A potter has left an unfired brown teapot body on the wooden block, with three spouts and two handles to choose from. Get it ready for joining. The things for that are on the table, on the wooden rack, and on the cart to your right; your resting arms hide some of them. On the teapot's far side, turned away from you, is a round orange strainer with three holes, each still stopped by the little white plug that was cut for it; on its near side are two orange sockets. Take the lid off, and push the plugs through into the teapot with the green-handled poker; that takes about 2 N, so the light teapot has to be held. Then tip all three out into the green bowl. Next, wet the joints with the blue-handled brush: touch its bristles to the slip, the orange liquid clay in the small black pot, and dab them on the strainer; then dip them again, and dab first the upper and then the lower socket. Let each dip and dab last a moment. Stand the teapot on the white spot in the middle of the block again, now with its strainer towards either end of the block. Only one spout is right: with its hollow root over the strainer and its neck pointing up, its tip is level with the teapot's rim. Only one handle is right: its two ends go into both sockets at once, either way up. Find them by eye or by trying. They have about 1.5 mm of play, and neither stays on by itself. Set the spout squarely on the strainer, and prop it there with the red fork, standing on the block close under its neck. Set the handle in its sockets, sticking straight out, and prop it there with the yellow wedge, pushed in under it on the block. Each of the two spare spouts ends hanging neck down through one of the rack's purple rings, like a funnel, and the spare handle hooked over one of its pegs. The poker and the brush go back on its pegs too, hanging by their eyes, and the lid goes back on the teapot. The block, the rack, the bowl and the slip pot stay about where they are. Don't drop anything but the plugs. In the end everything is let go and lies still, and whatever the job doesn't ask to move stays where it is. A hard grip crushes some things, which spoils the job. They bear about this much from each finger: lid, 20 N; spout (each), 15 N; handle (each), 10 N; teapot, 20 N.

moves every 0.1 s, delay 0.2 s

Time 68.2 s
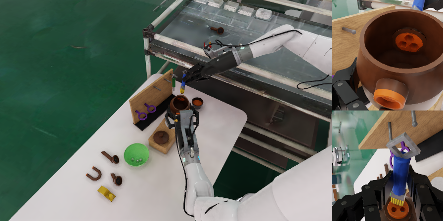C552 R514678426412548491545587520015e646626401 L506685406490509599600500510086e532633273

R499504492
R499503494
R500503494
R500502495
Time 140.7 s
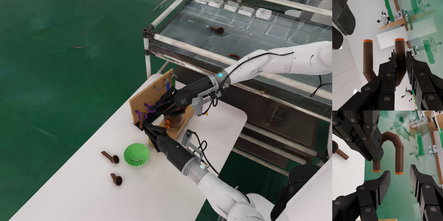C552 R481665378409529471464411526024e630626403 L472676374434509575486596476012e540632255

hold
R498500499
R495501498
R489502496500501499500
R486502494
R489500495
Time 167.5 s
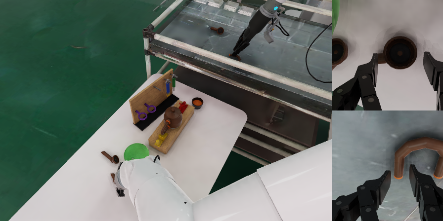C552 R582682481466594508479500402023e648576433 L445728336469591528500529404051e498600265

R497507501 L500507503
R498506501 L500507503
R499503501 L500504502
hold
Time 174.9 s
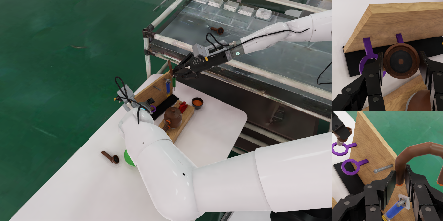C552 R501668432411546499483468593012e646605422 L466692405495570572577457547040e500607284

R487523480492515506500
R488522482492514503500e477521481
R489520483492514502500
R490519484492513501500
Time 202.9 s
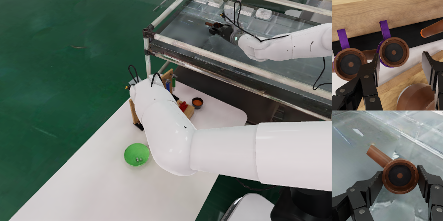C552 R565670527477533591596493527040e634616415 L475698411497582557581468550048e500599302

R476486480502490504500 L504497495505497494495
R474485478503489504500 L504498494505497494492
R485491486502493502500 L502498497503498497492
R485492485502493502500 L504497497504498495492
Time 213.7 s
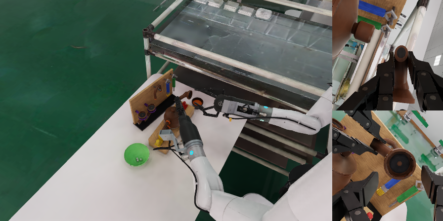C552 R525677408410511542522429566050e656634380 L505685408481510598462408501016e550638270

R506498497
R504498498
R502498498
R500498499
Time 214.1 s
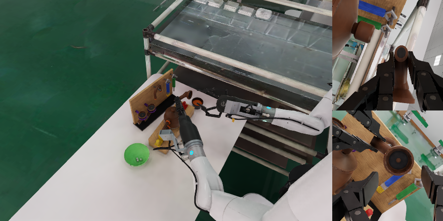C552 R527677407410511542522428566050e658633380 L505685408481510598462408501016e550638270

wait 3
R499501499
R498504499499500499500
R495512499498500496500
R493518499496500494500
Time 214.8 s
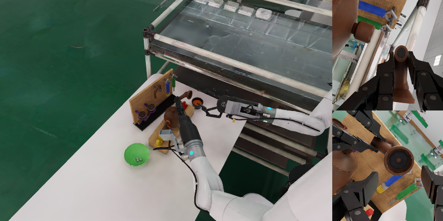C552 R527677407410511542522429566050e658633380 L505685408481510598462408501016e550638270

R492526500493500492500
R491531500492500491500
R493533501491501491500 L502500502500501500500
R494533501490501492500 L504500504500502501500e490498499
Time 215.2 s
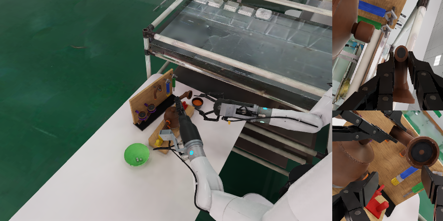C552 R525686406411522540515431571050e657633380 L505685408481510598462408501016e549638270

R495527500490501494500 L510499509498505502500e483496498
R497521501492501496500 L512499512496508503500
R498513501495500498500 L513496516495510505500
R499508501497500498500 L513495519494511506500
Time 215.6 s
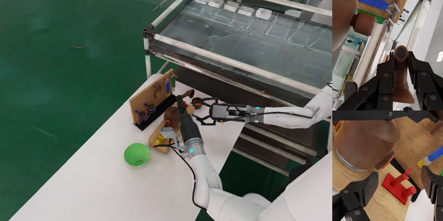C552 R523698406415536538509439579050e655634381 L508685411485511598463407505016e545637270

R500505502481508506500 L511496516493510506500
R499501501464516514500 L507497512493509506500
R500501500461518516500 L504500506495506504500
R500501498460518516500 L501501503497503503500
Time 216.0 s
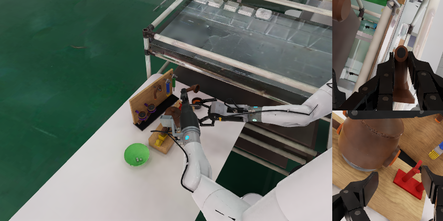C552 R523702407416540536519460589050e655633382 L514683418498518598470406517016e534634270

R500501498460517516500 L502503500499506522500
R500500500460517516500 L500501500500510542500
R500500500461517516500 L500501500501510547500
R500500500461518516500 L502501500501510547500
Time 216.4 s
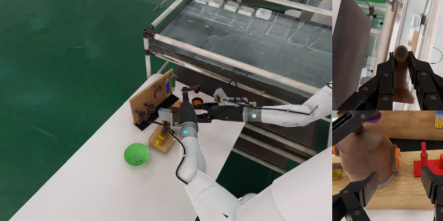C552 R523703406415540535547525585050e656634380 L514682419502521598496402521016e530632270

R500501499461518516500 L503502499500510546500
R500501498460517516500 L501501499500510546500
R501504499477509508500 L501499500501511547500
R501507501493502500500 L502500501501511547500
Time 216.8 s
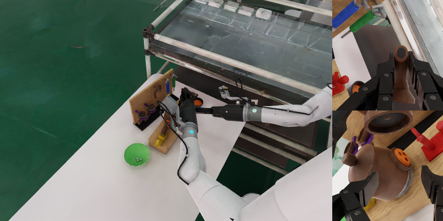C552 R522703405414538535550577539050e656634379 L512681419502521598564424515016e534634271

R501514502494500497500 L502502500500510546500
R501518503491500497500 L502502500500510546500e504502501
R503522505487500496500 L502500501500507527500
R505525506485499495500 L502500502499503506500
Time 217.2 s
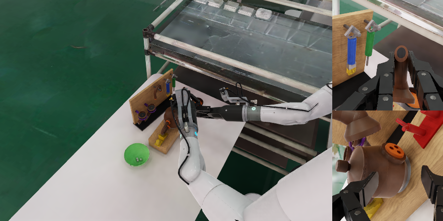C552 R523707405415543532551583522050e656633381 L513679420502521598599485501016e537635272

R506521508483499495500 L502502504496504503500
R508519508482499495500 L503503506493507505500
R509515508483499494500 L501504508491509507500e456478505
R510513508484499493500 L500508507489510508500
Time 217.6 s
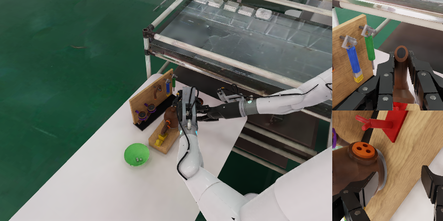C552 R525716406418554519556583503050e655629392 L515679422507524597600500493016e532633273

R509507509486500493500 L497513505487510509500
R508505509489500494500 L496516503486511510500
R504502507493500496500 L495517500488510509500
R502501505496500498500 L494516498490507507500
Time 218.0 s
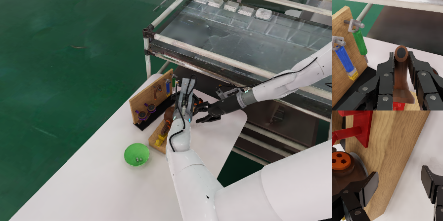C552 R529721406423564506563577487050e651621407 L516682425516538591598505481016e516624278

R501500502 L497516497492506504500
R502501502 L499508500496504503500
L499507499496502501500
L500508498496503502500
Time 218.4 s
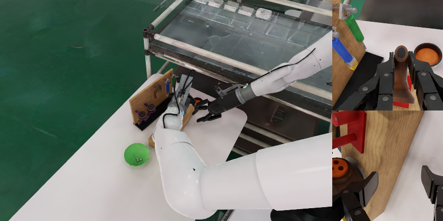C552 R530722408425566501565574482050e649616413 L515689425522553582594510469016e506614287

L498507499496503502500
L498508498496503502500
L499505499498502501500
L499505499498501501500
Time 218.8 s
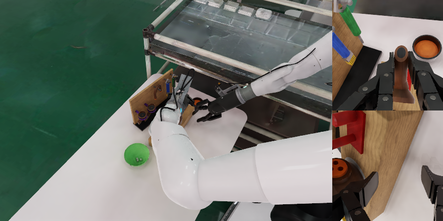C552 R530722408425566501565574482050e649616413 L515692425523558578593510465016e505611291

L499506499498501501500
L499504499
L499502499
hold
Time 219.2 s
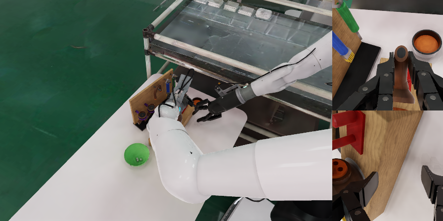C552 R530722408425567501565574482050e649616413 L515693425524560576592510463016e504610293

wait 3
L499502499
L499504499
L500506499499500499500
L500507499
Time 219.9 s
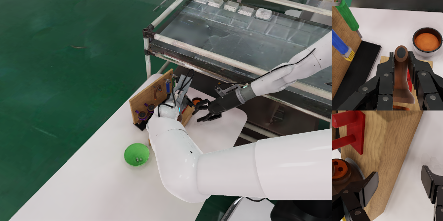C552 R530722408425567501565574482050e649616413 L514694424524561576592511462016e505610294

L500506499
L500505499499500499500
L501506498
hold
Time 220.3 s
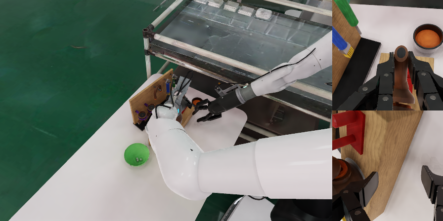C552 R530722408425567501565574482050e649616413 L514696424524561575592510462016e505611295

hold
hold
hold
L500500500
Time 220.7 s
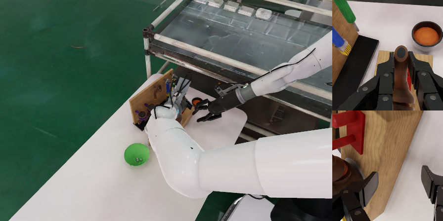C552 R530722408425567501565574482050e649616413 L514698424525562575592509462016e506611296

hold
L500500500501500499500
L500500501
L500502500
L500502500
L499503499
L499504499
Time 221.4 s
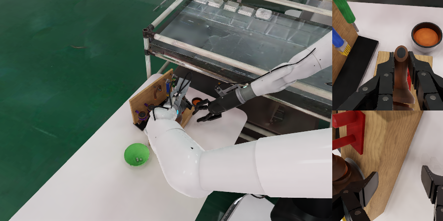C552 R530722408425567501565574482050e649616413 L514698424525561575592508462016e506612296

L500503500
hold
hold
hold
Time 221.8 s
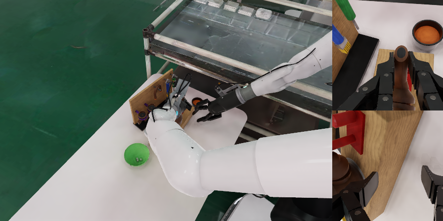C552 R530722408425567501565574482050e649616413 L513699424525561575592508462016e507612297

hold
hold
hold
hold
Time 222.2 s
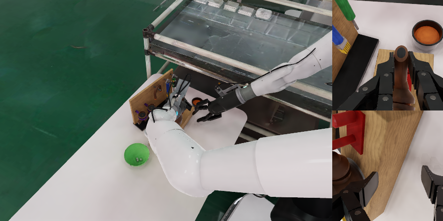C552 R530722408425567501565574482050e649616413 L513699424526561575592508462016e507613297

hold
L500501500499500500500
L500502500498500501500
L500502500497500503500
L500501501497501503500
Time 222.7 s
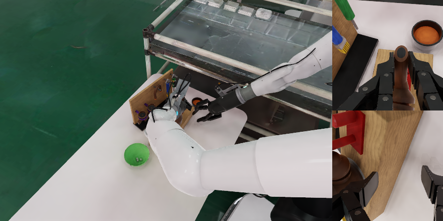C552 R530722408425567501565574482050e649616413 L514700424526561575592508462016e507612297

L498501500497501504500
L498501500497500503500
L500501500497501503500
L497502500497500503500
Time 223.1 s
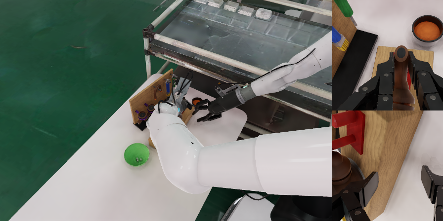C552 R530722408425567501565574482050e649616413 L514700424524565572592509462016e505610298

L499502501497501503500
L500500501498501502500
L500500501
hold
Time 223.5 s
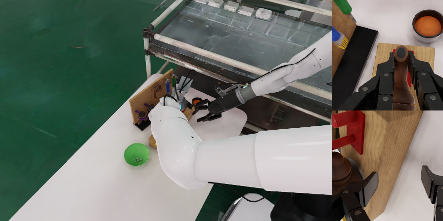C552 R530722408425567501565574482050e649616413 L514701424522569569591510461016e504607300

Le497495502
Le497495502
L498499500
L498500499
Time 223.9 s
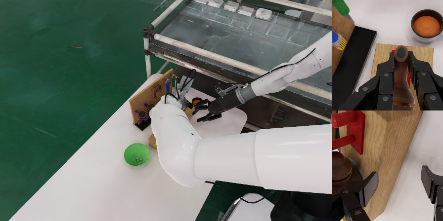C552 R530722408425567501565574482050e649616413 L515701424522569568591510460016e503606301

hold
hold
hold
hold
